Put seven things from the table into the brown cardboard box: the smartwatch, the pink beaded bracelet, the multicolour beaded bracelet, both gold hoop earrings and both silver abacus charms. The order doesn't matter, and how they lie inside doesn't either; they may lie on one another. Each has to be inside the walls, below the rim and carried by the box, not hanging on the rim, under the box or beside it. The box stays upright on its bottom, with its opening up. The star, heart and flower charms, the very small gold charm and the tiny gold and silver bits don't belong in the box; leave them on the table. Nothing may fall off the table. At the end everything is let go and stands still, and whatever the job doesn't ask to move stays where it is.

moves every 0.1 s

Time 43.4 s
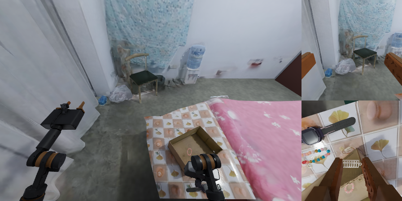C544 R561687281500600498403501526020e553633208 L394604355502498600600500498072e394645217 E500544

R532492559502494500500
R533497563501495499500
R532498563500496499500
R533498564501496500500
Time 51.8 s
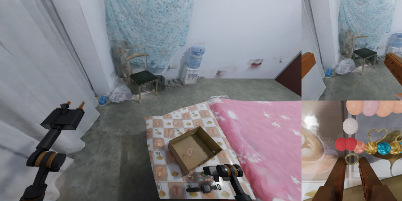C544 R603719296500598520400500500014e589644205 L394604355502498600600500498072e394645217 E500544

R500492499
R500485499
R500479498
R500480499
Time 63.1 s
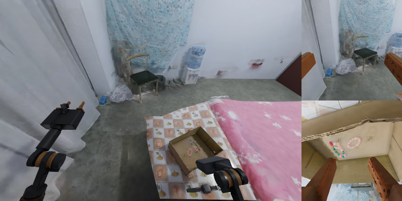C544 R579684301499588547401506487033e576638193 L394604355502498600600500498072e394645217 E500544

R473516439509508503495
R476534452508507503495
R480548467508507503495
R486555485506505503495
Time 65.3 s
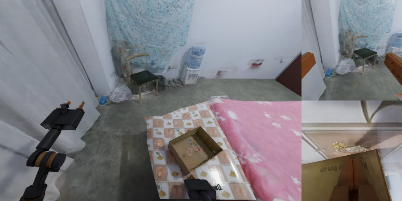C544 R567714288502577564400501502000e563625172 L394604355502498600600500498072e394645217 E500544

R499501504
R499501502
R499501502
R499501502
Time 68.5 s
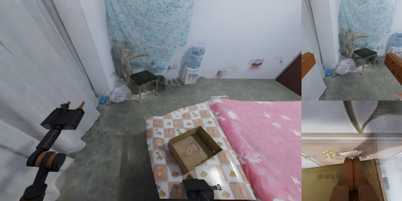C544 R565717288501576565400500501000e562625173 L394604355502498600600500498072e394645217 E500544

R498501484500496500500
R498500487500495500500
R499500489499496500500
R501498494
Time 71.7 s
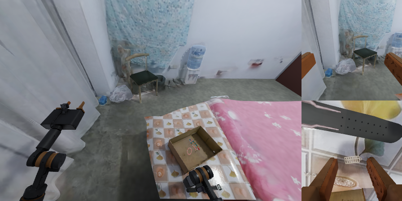C544 R566717279501600499404501473031e573640203 L394604355502498600600500498072e394645217 E500544

R500504500
R500503500
R500503500
R500502500
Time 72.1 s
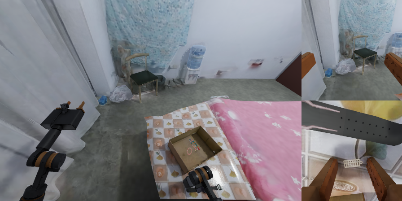C544 R566718279501600499404501473031e573640203 L394604355502498600600500498072e394645217 E500544

R500502500
R500502500
R500502500
R500502500
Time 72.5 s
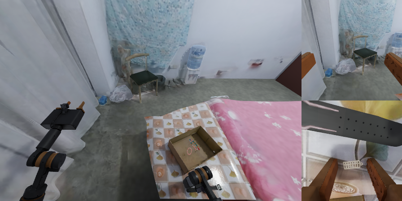C544 R566719279501600499404501473031e573640203 L394604355502498600600500498072e394645217 E500544

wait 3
R500499500
R500498499
R500498499
hold
R500501500
hold
R500501500
R500501500
R500501500500500500495
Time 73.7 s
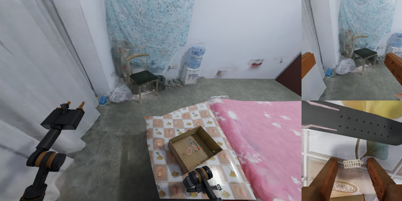C544 R566719279501600499404501473030e573640203 L394604355502498600600500498072e394645217 E500544

R500501500500500500495
R500500500500500500495
R500500500500500500495
R500500500500500500495
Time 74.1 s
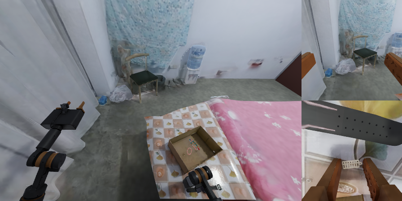C544 R566719279500600499404500473022e573640203 L394604355502498600600500498072e394645217 E500544

R500500499500500500495
R500500500500500500495
R500500500500500500495
R500500500500500500495
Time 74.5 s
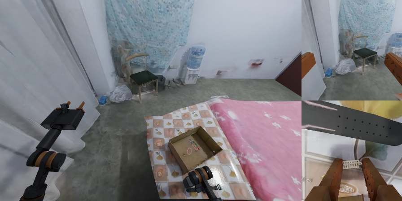C544 R566719279500600499404500473020e573640203 L394604355502498600600500498072e394645217 E500544

R500500500500500500495
R500496500500500500508
R500492500
R499485500
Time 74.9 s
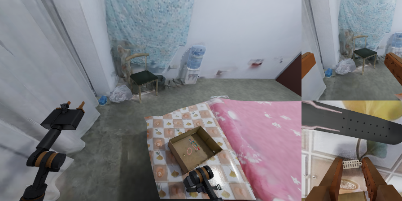C544 R566718279501600499404500473020e573640203 L394604355502498600600500498072e394645217 E500544

R499479500
R500481501
R500485501
R500492500
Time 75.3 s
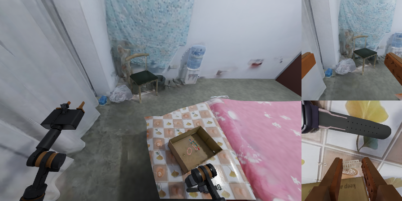C544 R567710279501600499404501473020e572640202 L394604355502498600600500498072e394645217 E500544

R499498500
hold
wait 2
R501489497500496500500
R502479495500493500500
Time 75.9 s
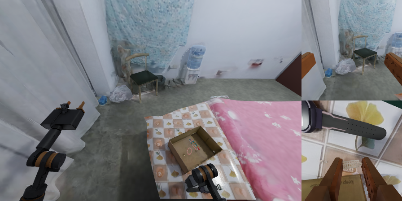C544 R567707278501600499405500469020e572640203 L394604355502498600600500498072e394645217 E500544

R503461499500485500500
R504446503500477500500
R501453527501472501500
R498465548501469501500
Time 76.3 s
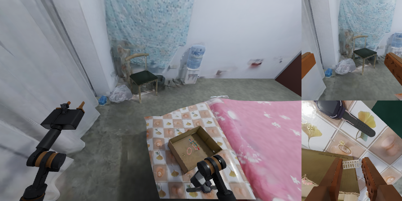C544 R567688284500600498422499437020e576641213 L394604355502498600600500498072e394645217 E500544

R497480563501465500500
R495493571501462500500
R496503572501461499500
R496509570501462499500
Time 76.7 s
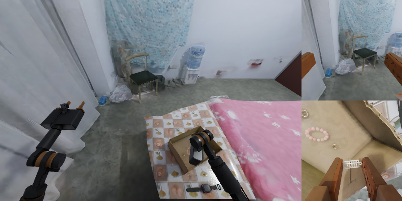C544 R564687312500600499469499405020e584639241 L394604355502498600600500498072e394645217 E500544

R498524552500467499500
R500537535500472500500
R499550512500474500500
R498558499500475499500
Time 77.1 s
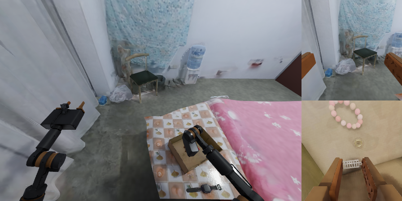C544 R563704325499600501513501401020e590636252 L394604355502498600600500498072e394645217 E500544

R497546491499482499500
R496529492499490499500
R497514496500495500514
R500504498500499500514
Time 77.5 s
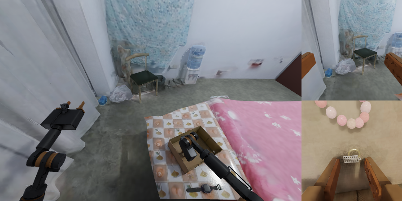C544 R562715322500600499527499404029e590636251 L394604355502498600600500498072e394645217 E500544

R500501500500500500508
hold
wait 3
R501488500
R502477500500501500500
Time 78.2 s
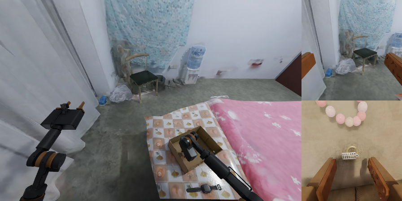C544 R562713322500600499527499404033e590636251 L394604355502498600600500498072e394645217 E500544

R504457501500502500531
R506440501500503500531
R512437488501504501522
R518441474501504501511
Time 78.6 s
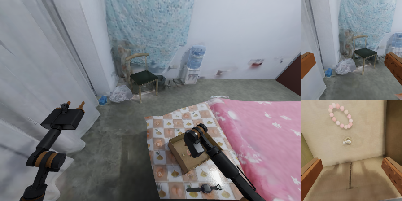C544 R565690320500600499523499403064e592637251 L394604355502498600600500498072e394645217 E500544

R524462455501504500500
R527479443501505500500
R529498435500505500500
R529509435500505500500
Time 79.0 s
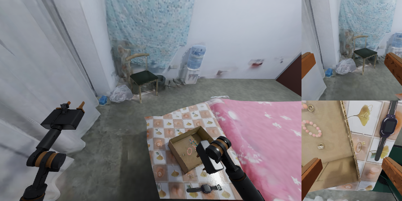C544 R577681294500600500516500401064e600642229 L394604355502498600600500498072e394645217 E500544

R527528439499505500500
R524542446500504500500
R519554459499503500500
R514560470498503500500
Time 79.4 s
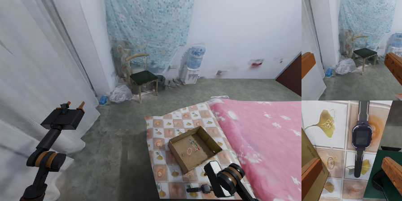C544 R585699276499600501510501400064e608642204 L394604355502498600600500498072e394645217 E500544

R510546481
R507532487499502499500
R503515496
R501504498
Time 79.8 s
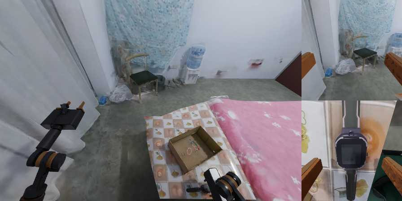C544 R587711271500600499508499400064e610641198 L394604355502498600600500498072e394645217 E500544

hold
hold
R499504500
R499508500
R500513500
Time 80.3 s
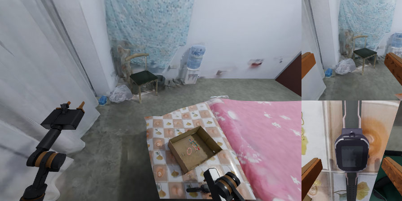C544 R588713271500600500508500400064e610641198 L394604355502498600600500498072e394645217 E500544

R500517500
R500514500
R500511500500501501500
R500506500500501501495
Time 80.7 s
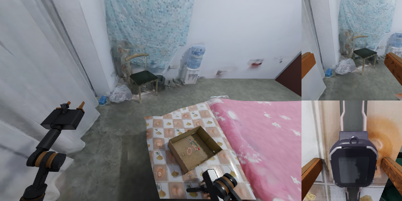C544 R588718272500600500507500400063e610641198 L394604355502498600600500498072e394645217 E500544

R501502499500500500495
R500500500500500500491
R500500500500500500491
R500500500500500500491
